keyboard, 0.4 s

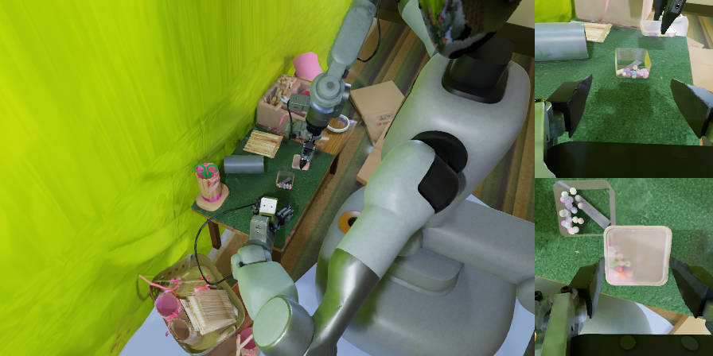R 113 978 881, -16 99 2, 20 1 98, 58. L 24 982 734, 21 31 93, 97 0 -22, 70. Camera 1042, 0 77 64, 100 0 0

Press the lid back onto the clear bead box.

R> a36 f1 s30 x11
